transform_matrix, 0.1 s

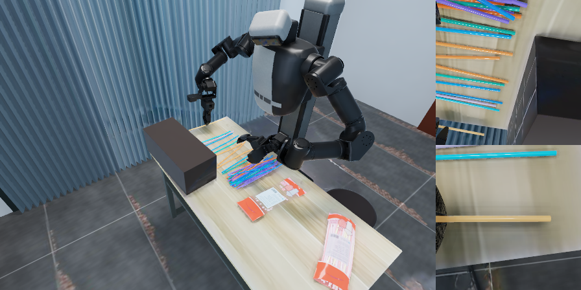R 214 -353 62, 11 2 -99, -11 -99 -3, 6. L 267 62 157, 19 -72 -67, 17 -64 75, 92. Camera 892 769 997, -43 -63 -65, -83 56 0
right matrix: 0.987 -0.113 0.111 0.214 -0.116 -0.993 0.020 -0.353 0.108 -0.032 -0.994 0.062; gripper: 0.006
left matrix: 0.966 0.173 0.194 0.267 0.260 -0.644 -0.720 0.062 0.000 0.746 -0.667 0.157; gripper: 0.092

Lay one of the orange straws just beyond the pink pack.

right matrix: 0.988 -0.133 0.083 0.215 -0.146 -0.975 0.171 -0.274 0.058 -0.181 -0.982 0.054; gripper: 0.000
left matrix: 0.966 0.172 0.193 0.268 0.259 -0.644 -0.720 0.062 0.000 0.746 -0.666 0.157
